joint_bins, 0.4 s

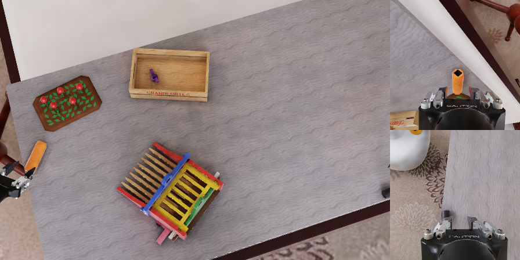R joints 73 2 -114 79 14 22 -81, 360 -553 180, -2 23 -97, 99 16 2, 33. L joints -58 -34 126 -80 83 -1 -20, 616 357 139, 59 -38 -71, 55 83 1, 47. Camera 164 15 1458, 32 -8 -95, -25 -97 0

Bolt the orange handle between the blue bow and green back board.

124 125 125 106 131 147 128 80 128 128 128 128 128 128 128 119
